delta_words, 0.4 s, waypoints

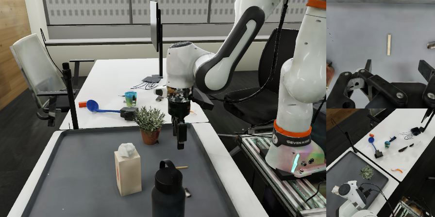R 53 477 788, 0 100 0, 12 0 -99, 88. Camera 593, 0 40 92, 100 0 0

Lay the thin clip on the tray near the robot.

R right 3 up 3 away 1 tipaway 0
